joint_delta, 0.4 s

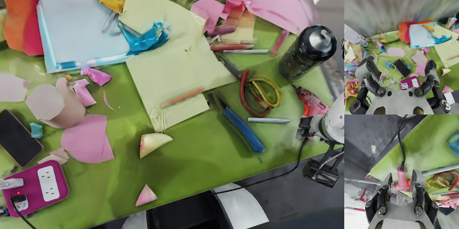R joints 60 -31 -102 -128 -101 -35 5, 214 -359 27, 0 0 -100, 62 78 0, 51. L joints 80 -50 -110 -125 36 -2 -74, 460 343 291, 78 -22 -58, -26 -97 1, 120. Camera 215 2 872, 18 -6 -98, -31 -95 0

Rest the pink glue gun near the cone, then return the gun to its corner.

R687402407432542508427501
